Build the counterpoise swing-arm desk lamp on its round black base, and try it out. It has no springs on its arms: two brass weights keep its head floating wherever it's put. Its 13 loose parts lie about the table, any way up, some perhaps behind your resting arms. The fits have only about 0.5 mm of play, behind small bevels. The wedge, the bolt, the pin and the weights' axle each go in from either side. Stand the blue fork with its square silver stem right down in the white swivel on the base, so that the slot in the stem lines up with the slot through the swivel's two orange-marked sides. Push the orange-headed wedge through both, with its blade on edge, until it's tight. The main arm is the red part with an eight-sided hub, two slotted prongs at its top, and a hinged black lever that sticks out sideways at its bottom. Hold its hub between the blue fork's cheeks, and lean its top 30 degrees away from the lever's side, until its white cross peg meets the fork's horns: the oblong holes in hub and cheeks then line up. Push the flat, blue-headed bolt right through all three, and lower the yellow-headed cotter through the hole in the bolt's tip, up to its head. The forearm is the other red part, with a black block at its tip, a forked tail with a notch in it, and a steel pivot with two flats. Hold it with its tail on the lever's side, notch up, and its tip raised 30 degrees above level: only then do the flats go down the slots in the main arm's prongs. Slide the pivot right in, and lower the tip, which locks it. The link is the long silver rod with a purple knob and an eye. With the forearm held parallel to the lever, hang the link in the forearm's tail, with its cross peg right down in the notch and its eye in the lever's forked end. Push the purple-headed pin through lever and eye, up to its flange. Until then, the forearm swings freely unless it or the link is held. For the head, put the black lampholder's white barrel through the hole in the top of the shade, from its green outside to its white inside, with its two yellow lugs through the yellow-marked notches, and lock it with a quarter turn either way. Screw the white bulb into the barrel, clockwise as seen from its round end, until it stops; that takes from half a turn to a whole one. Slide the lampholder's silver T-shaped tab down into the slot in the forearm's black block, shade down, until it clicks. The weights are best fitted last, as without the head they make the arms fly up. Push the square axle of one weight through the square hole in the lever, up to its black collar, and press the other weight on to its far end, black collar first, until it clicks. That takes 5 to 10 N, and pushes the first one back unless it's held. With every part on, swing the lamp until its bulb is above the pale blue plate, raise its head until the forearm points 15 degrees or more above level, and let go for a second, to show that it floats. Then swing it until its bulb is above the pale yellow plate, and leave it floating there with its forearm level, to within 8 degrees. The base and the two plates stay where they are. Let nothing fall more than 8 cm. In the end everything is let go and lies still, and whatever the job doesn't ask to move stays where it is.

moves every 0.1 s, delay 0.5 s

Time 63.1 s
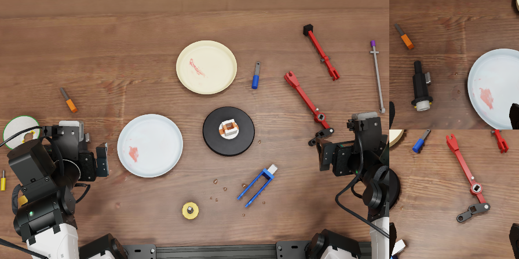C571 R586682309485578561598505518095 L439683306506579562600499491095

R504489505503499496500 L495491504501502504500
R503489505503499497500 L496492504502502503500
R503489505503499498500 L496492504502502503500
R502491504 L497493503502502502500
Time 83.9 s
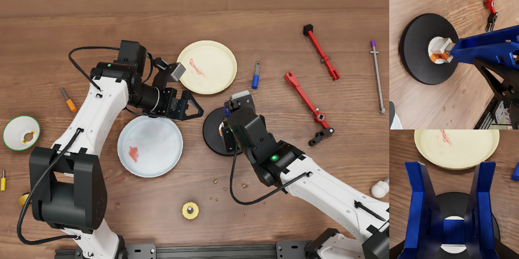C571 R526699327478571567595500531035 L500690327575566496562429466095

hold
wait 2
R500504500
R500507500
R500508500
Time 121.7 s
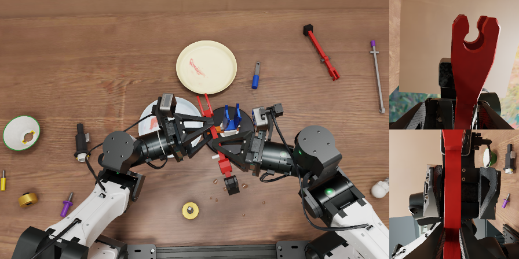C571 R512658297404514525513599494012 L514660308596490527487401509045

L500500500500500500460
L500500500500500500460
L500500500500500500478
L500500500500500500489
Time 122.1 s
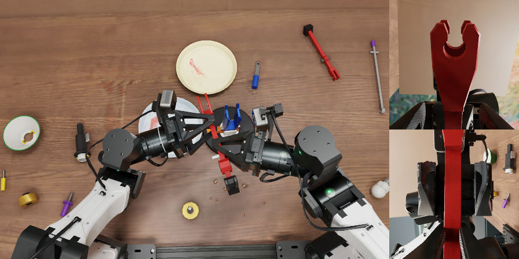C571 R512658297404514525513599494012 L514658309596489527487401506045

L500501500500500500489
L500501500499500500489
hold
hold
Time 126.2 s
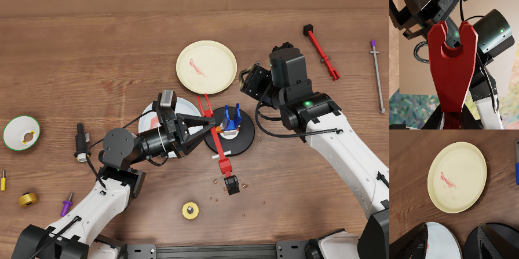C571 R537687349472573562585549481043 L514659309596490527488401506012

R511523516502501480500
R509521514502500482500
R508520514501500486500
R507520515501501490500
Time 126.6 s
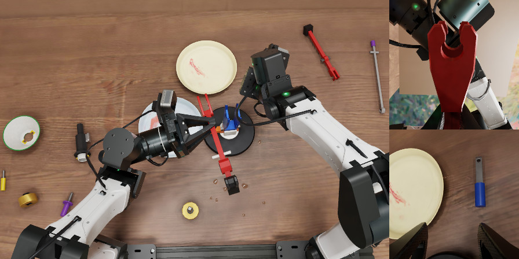C571 R543702356495578562595522479043 L514659309596490527488401506012

R504512513502501494500
R502504509502501496500
R501497507
R501496506
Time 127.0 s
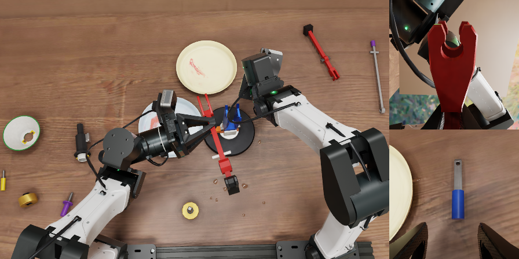C571 R547710358508578562598507479043 L514659309596490527488401506012

R500497506
R500497506
R500498505
R500500502
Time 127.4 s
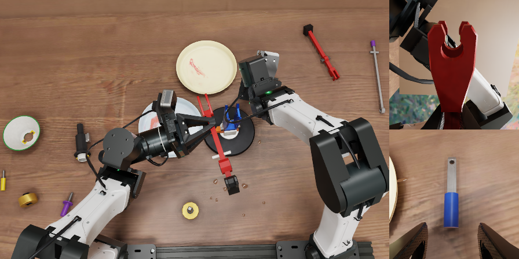C571 R548715360512578562598501479043 L514659309596490527488401506012

hold
hold
hold
hold
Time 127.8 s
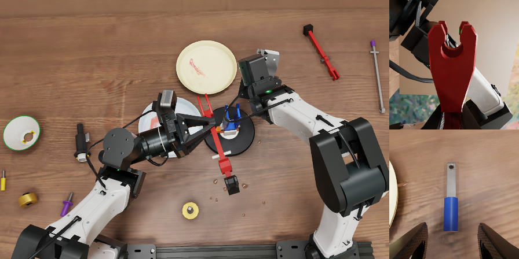C571 R548714362513577563598501478043 L514659309596490527488401506012

hold
R498511505499499501500
R498523509
R499531511
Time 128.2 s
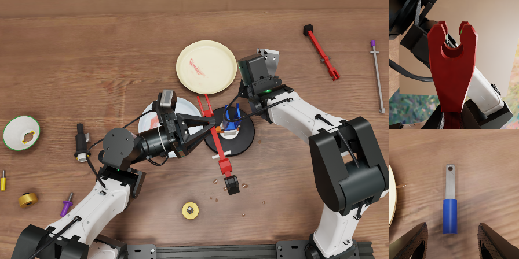C571 R548714362514577563598500478043 L514659309596490527488401506012

R502534509497499500500
R502526508
R502518507
R503509505
R503504503
R503503501
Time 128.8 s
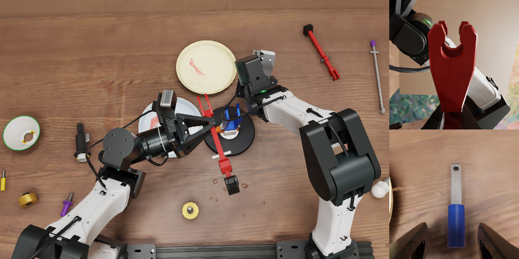C571 R547721365514576563598500479043 L514659309596490527488401506012

R503502500
R502502500
R502502500
R501502499
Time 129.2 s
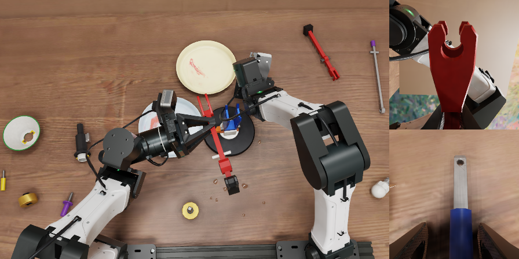C571 R547727367514576563598499480043 L514659309596490527488401506012

R501502499
R501502499
R500502499
R500502499
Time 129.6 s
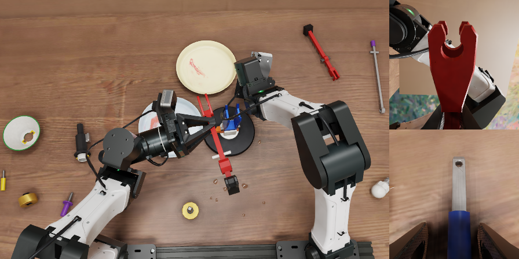C571 R547727367513577563598500480043 L514659309596490527488401506012

R501502499
R501501499
R501502499
R500502499
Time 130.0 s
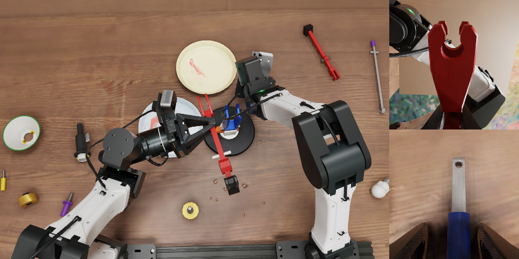C571 R547727367512577563598501480043 L514659309596490527488401506012

R500501499500500500460
R501501499500500500460
R501502498499500499482
R501502498499500499484
R501501498499500499484
R501501498500500499484
R501501498
R501501498
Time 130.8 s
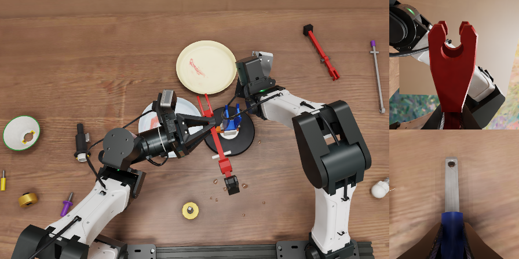C571 R547727368512577563598501480017 L514659309596490527488401506012

R501502498
R501501498
R501501498
R501502498
R501502498
R501502498
R501502498
R501502498
R501501498
R501501498
R501501498
R499490496 L504501505510501502490
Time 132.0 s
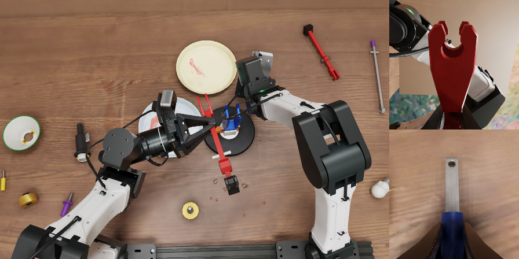C571 R547727368512577563598501480017 L514659309596490527488401506012

R498478494 L509501509519502505490
R500467492500496500490 L517505518532503510490
R500457494502491502490 L523503524544504514490
R498454495505483504490 L525499526553505515490
R495452497507476506490 L525500525557506516490
R496456495508470506490 L523501522555506515490
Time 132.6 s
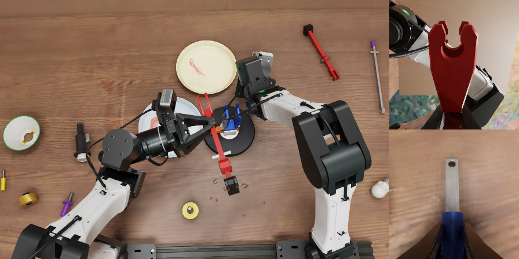C571 R548727367513577562598500480017 L514658309596489527488401502012

R494460493507466506490 L522500520554506514490
R492461487507457506490 L519500518549506512490
R491458483508450506490 L518500517546506510490
R490454480509443507490 L511506519534505507490
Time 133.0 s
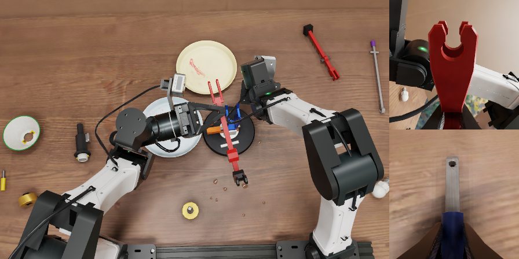C571 R550722360508580560600497491017 L521661318598493520502408462012

R488452476510438508490 L505512520523503504490
R485451475512436509490 L501511515513503502490
R484447479515437511490 L500506509508503501490
R484439489520439513490 L500498506507503501490
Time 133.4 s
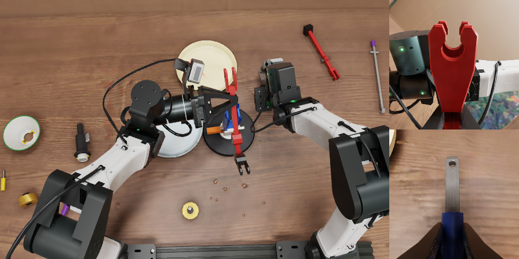C571 R555718354486581558597500523017 L527662325599500515511433426012

R487439495523442514490 L500495506506502500490
R490449496522447514490 L500496506505502500490
R493458497522452513490 L499498505504502500490
R494461499522456512490 L499499505503501500490
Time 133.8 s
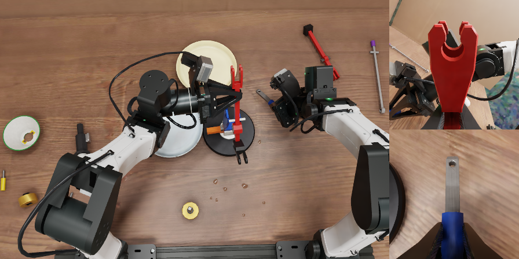C571 R558715339456584531572512569017 L529666328599501513511445417012

R496464500522459512490 L498501504
R486470507521470511490 L498501503
R476477512520482509490
R478480513514492508490
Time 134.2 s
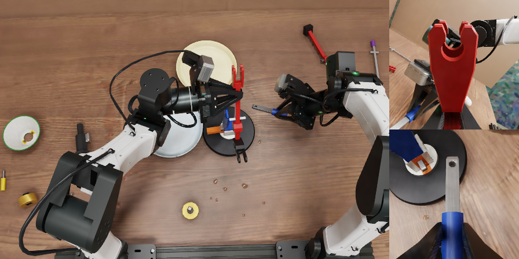C571 R557705331438578507532517593017 L529665328599501511510448415012

R481480511510496507490
R487479510508499507490
R490480511507500507490
R490480510507500507490
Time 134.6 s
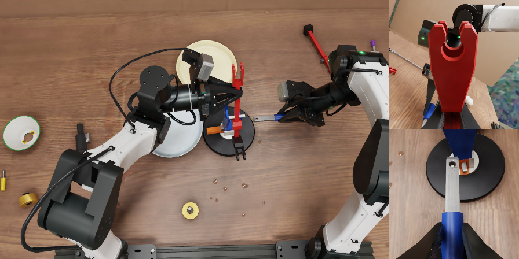C571 R557700327433574488493510599017 L529665329599501511510450414012

R490480511507500507490
R491481510507500506490
R493483508506500504490
R495487505504500503490
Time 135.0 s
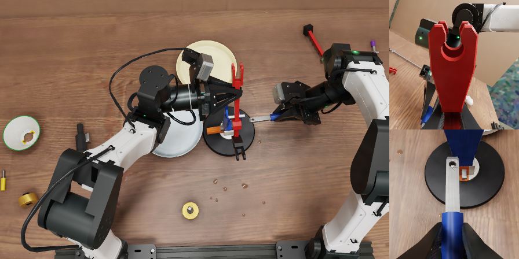C571 R554700327433574488489507599017 L529665329599501511510450414012

R498491503503500501490
R500495502
hold
hold
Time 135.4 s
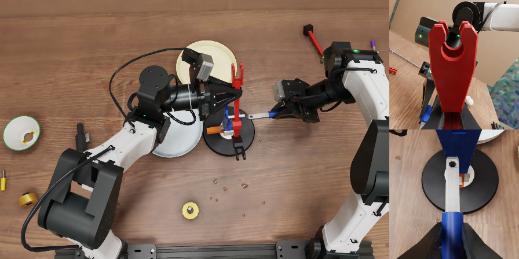C571 R552698329430571490489503599017 L529665329599501511510450414012

hold
hold
L500503503
L499506507
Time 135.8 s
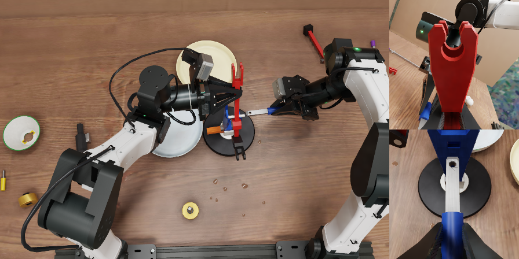C571 R552696330429570492489500599017 L529665329599501511510450414012

L499508510
L498509510
R499500499 L498508509499500501490
R497500499500501499490 L498508508
R495499498 L499508508
R494500497499502499490 L499510508
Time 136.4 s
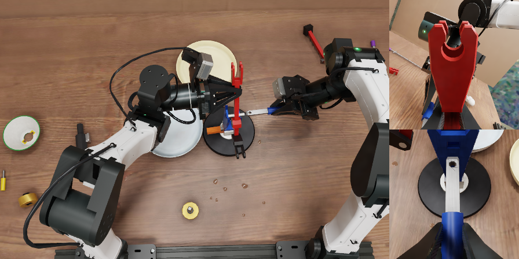C571 R552695330429570492489500599017 L529667331599501512510450414012

R494503495497502499490 L499511507
R494505493496503499490 L499511506
R496507492495502499490 L499509505
R498509491494502499490 L499508504
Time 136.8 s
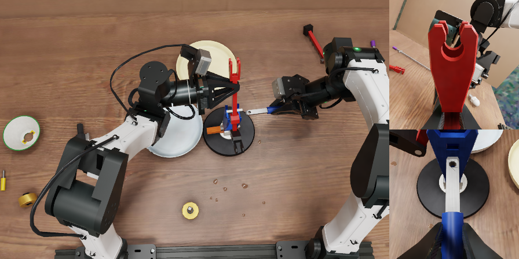C571 R551695330429570493488498599017 L528669335599501513511450414012

R500510491494502499490 L499505501
R501510492494502499490
R501510491494502499490
R501510491494502499490
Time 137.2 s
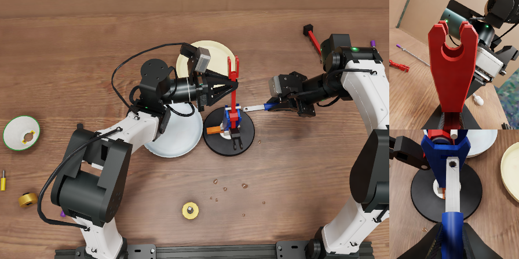C571 R549693331429571496489494599017 L528673338599501513512449415012

R501508493495501500490
R500504497
R500502499
R500502499
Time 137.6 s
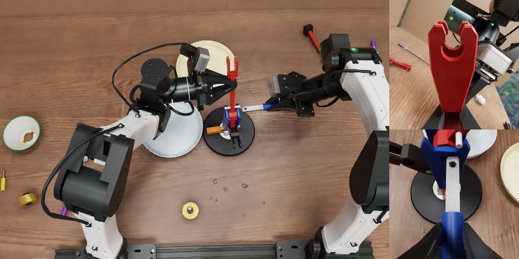C571 R549693331429571496489495599017 L527674339599501513512449415012

R500502499
R500502499
R500502500
hold
